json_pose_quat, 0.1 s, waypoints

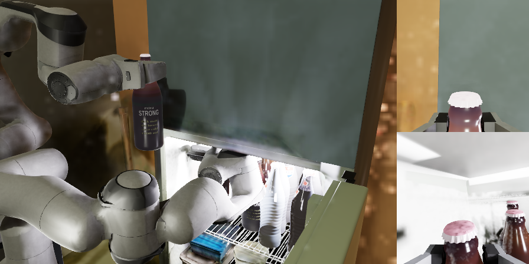R 644 -50 259, 58 81 -8, 80 -59 -13, 35. L 352 -127 594, 82 57 8, 57 -82 0, 29. Camera 84 -994 684, 43 85 -31, 89 -45 0
{"right": {"position": [0.644, -0.050, 0.259], "rotation": [0.347, -0.675, -0.291, -0.583], "gripper": 0.035}, "left": {"position": [0.352, -0.127, 0.594], "rotation": [0.220, -0.645, -0.203, -0.703], "gripper": 0.029}}

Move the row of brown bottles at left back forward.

{"right": {"position": [0.611, -0.092, 0.256], "rotation": [0.357, -0.673, -0.299, -0.575], "gripper": 0.000}, "left": {"position": [0.353, -0.127, 0.595], "gripper": 0.000}}
